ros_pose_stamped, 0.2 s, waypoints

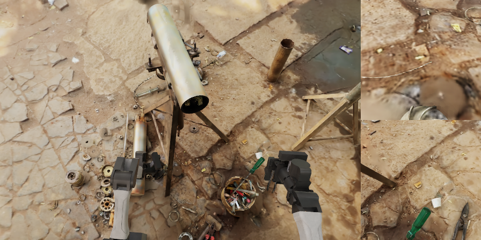R 334 -304 415, 74 3 -67, 2 -100 -2, 73. L 415 186 15, 30 -81 -50, -93 -38 6, 56. Camera 39 75 1387, 46 3 -89, 7 -100 1
right_pose: {position: {x: 0.3338, y: -0.3039, z: 0.4154}, orientation: {x: -0.915, y: -0.003, z: -0.403, w: 0.012}}
right_gripper: {position: 0.0732}
left_pose: {position: {x: 0.4150, y: 0.1855, z: 0.0152}, orientation: {x: 0.725, y: -0.472, z: 0.403, w: 0.300}}
left_gripper: {position: 0.0558}

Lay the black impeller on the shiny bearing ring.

right_pose: {position: {x: 0.3337, y: -0.3039, z: 0.4151}, orientation: {x: -0.915, y: -0.004, z: -0.402, w: 0.012}}
left_pose: {position: {x: 0.4165, y: 0.2033, z: 0.0608}, orientation: {x: 0.711, y: -0.480, z: 0.426, w: 0.288}}
left_gripper: {position: 0.0451}
